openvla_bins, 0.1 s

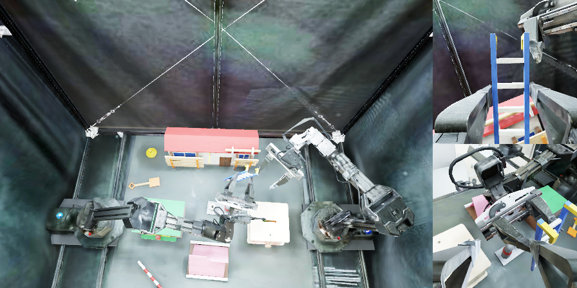R 170 124 987, -67 71 21, -71 -70 11, 54. L 98 116 1017, 31 -95 -8, 93 29 23, 44. Camera 1238, 2 -43 -90

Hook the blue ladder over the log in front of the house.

138 134 121 129 148 140 215 129 122 142 110 134 116 130
